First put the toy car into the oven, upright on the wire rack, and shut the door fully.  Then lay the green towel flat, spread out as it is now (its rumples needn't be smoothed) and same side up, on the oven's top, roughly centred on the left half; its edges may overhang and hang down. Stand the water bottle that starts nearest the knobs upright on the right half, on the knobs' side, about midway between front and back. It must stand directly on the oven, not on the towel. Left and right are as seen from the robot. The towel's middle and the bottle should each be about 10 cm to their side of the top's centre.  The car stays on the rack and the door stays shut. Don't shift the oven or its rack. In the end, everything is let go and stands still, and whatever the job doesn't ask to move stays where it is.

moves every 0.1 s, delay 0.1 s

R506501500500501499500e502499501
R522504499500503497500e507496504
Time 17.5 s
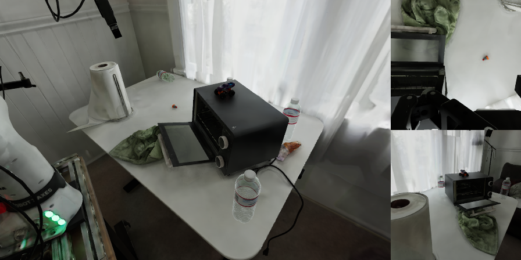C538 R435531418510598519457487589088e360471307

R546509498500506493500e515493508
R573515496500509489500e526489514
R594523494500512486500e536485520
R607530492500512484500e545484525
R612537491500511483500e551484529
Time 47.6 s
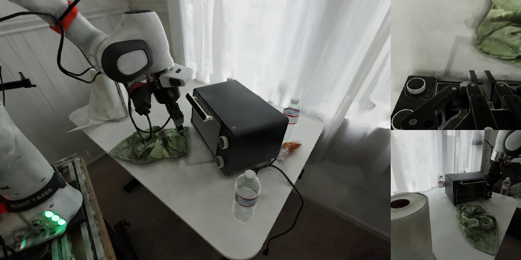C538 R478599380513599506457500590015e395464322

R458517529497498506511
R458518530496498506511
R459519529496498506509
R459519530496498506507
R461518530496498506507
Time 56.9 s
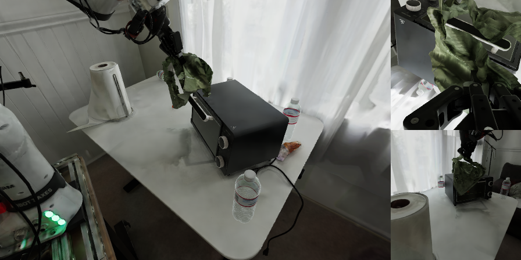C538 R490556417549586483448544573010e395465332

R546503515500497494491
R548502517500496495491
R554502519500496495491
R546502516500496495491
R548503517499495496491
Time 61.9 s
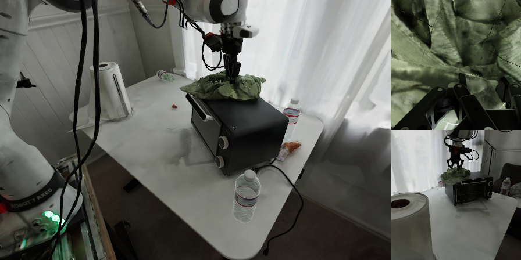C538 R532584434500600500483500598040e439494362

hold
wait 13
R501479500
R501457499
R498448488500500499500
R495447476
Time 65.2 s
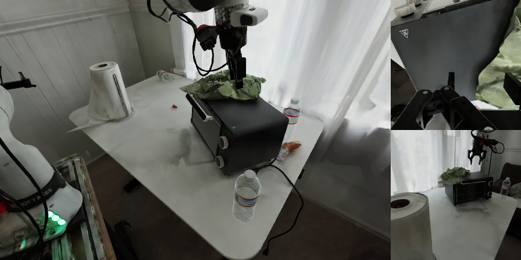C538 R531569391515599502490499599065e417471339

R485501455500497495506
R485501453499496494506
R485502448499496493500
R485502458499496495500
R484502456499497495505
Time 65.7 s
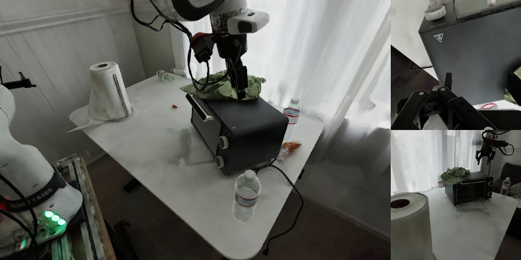C538 R529569376520598502491499600071e411468333

R484501455499497494505
R485502449500497494500
R485502459499496495500
R484501458499496495506
R484501457499496494506
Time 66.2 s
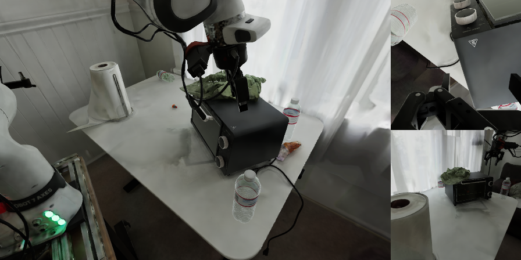C538 R528570362524597503492499600077e405466328

R484502451500497493500
R485502460499497495500
R484504459499496495504
R484505459499496495500
R484506454499496494500
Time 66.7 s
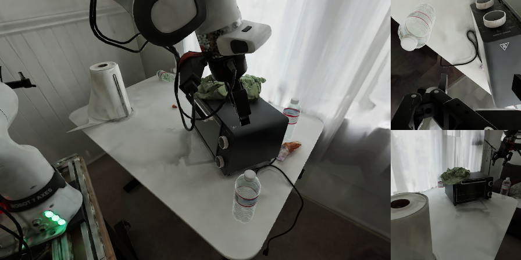C538 R526571348529596503493499600086e400465324

R484513451499496495500
R483519453499496496500
R483523458499496497500
R485518472500496497500
R487517479500496498500
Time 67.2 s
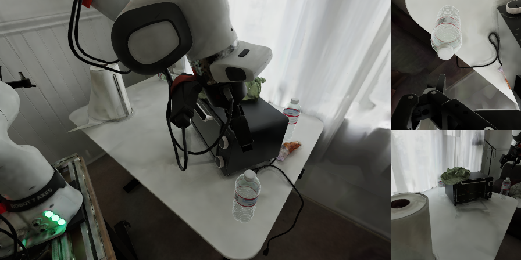C538 R524576331533595502493500600086e398465321

R489517484500496498500
R490517485501497498500
R491517486501497499500
R492516488500497499500
R494515490500497499500
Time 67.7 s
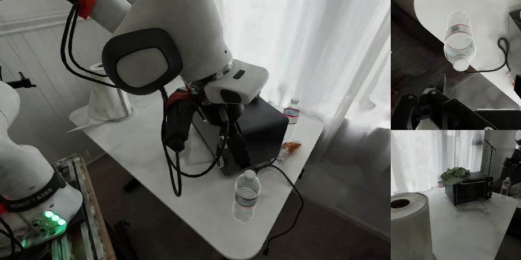C538 R522581325533594503493500600086e399465320

R494513492500497499500
R494513492500497499500
R494512492500497499500
R494512492500497499500
R494510494500497499500
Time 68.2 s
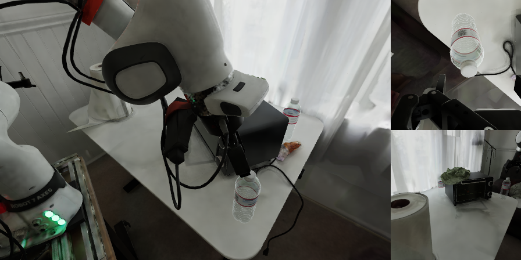C538 R522584322533594503493500600086e400465320

R494508497500497499500
R494506499500497499500
R494505500500497499500
R494505500500497498500
R494505500500497498500
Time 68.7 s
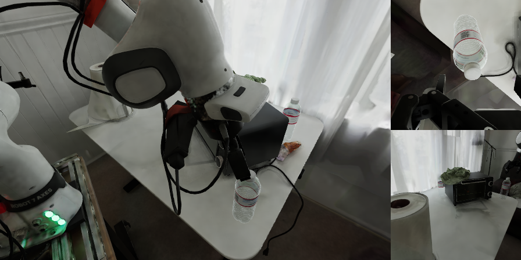C538 R522585322533594502492500600086e401465320

R494504500
R496502500
R498499500
R499498500
R499497500
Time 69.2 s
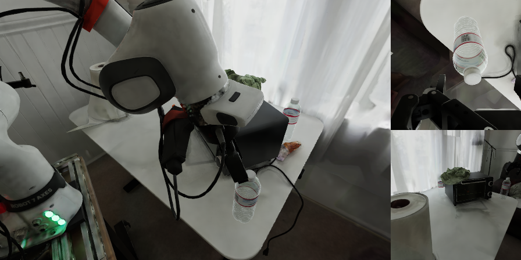C538 R521586321534594503490500600086e401465320

R499498501
R499498501
R499498501
hold
hold
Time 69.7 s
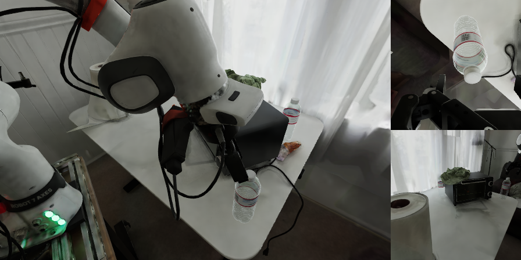C538 R521586321535594503490500600086e401465320

hold
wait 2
R505515500
R509529501
R513537500
R517543498
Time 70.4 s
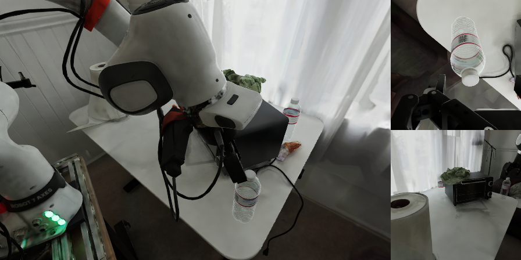C538 R521589323535594506490498599086e404466321

R519543497
R521538496497500501500
R522532497
R521526498
R518519499
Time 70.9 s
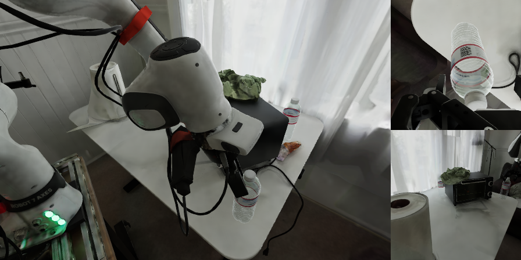C538 R524601323534594505490498600086e414468327

R516516498
R515514497
R514514497
R514515497
R513515497
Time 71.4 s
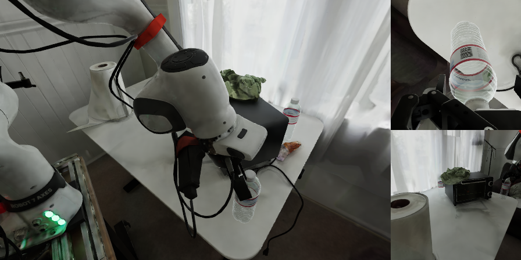C538 R525605323533594505490499600086e419470329

R513515497
R513514497
R512511497
R511509497
R510507498499500500460
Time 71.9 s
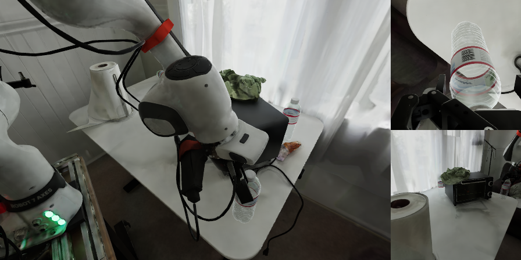C538 R526607323533594504490499600086e422472330

R510507498499500499460
R510506498499500499460
R508507498499500500460
R505506500500500501460
R502506501500500501460
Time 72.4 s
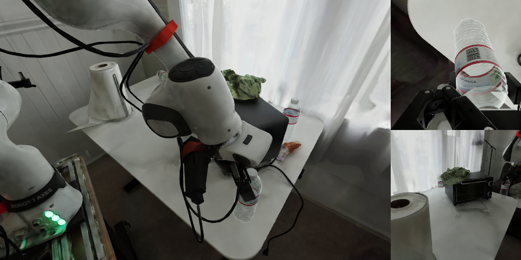C538 R529607322535594504490500600062e424472330

R500506500500500501460
R499506500500500501460
R498506500
R498506500
R498506500
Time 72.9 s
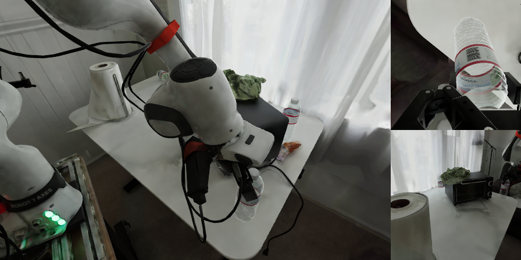C538 R529607322535594504490499600061e423472330

R498506500
R498506500
R498506500
R498506500
R498506500
R498506500
R498506500
R498506500
R497506500
R497489501
R497471501
R498449506
R499427511
R499410517503502499490
R495426515504502499490
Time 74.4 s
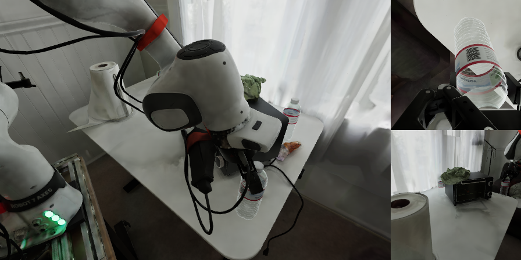C538 R532596324533594501488503599061e418470328

R492425514503502499490
R491425513502502500490
R493418514501503501490
R495413517502503500490
R495411519
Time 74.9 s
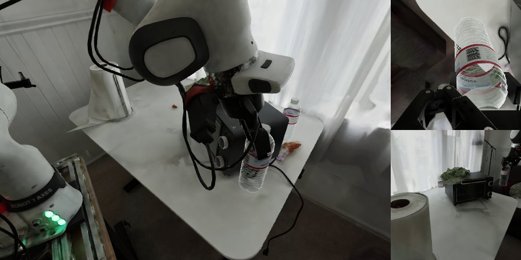C538 R532572329533594504488501599061e404466322

R496420525501502499490
R497430530500501500490
R500447536
R502460539499500500490
R503471534
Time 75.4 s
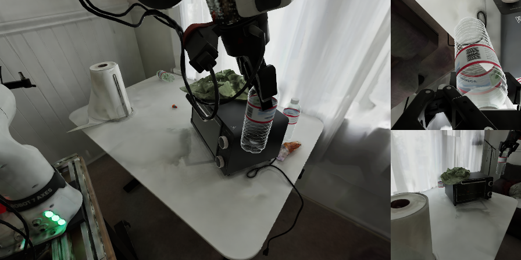C538 R534551343534594507485498599061e397465320

R505480534498501500490
R507486535498501500490
R509489538498501500490
R507489528
R508488529498501500490
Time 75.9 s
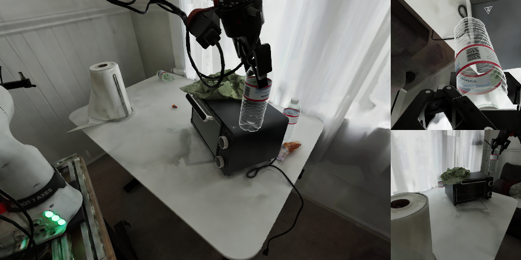C538 R535549359533594508482498598061e400465324

R509488531
R510487537498501500490
R508487529
R509488531499501500490
R509489530
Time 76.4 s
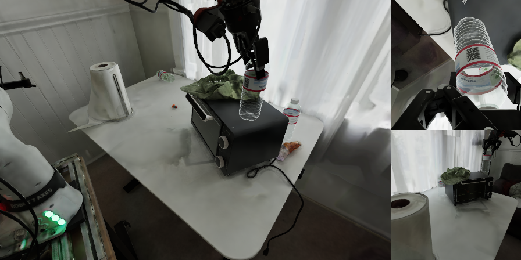C538 R538550372533594508478499598061e406466329

R509489531499502500490
R507488525
R505494517
R504498508500503499490
R503500502500503499490
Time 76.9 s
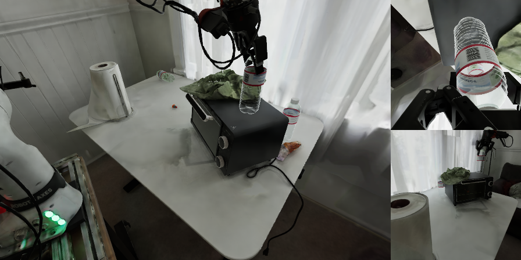C538 R540553382532594508476500597061e410468333

R503499501500503499490
R503495501501503498490
R502494501501503498490
R501495500501503498490
R500496500501503498490
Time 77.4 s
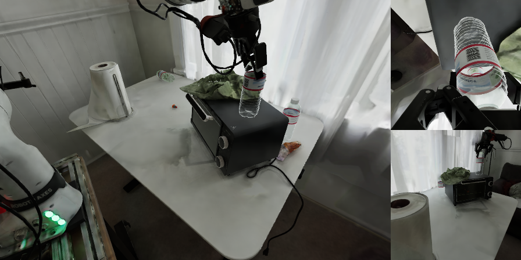C538 R541556382531595507476500597061e412468334

R500499500501503498490
R499502500501503498490
R499502499501503499490
R498502499501503499490
R497502498501503499490
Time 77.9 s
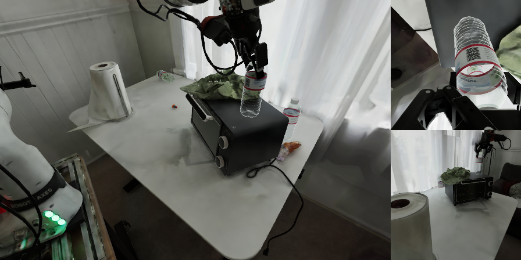C538 R542556383532594508476500597061e412468334

R497502498501503499490
R496502498501503500490
R496502498500503500490
R496502498500503500490
R496502498
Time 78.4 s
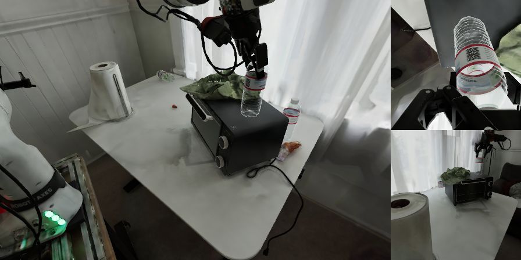C538 R542556383533594508478499597061e412468334

R495502498
R495502498
R495502497
R495502497499501500528
R495502497499501500528
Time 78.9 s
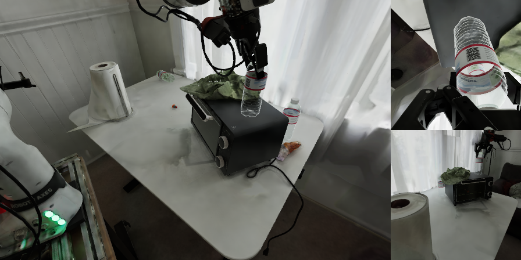C538 R542556383533594508478499598061e412468334

R495502497499500500528
R496500497499500500520
R498497497499500500511
R499495497
R499495497
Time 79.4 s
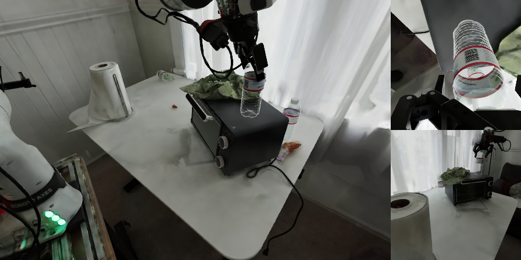C538 R541558383533594508479499598088e412468334

R499495497
R499497498
R498499499
R498500499
R498501499
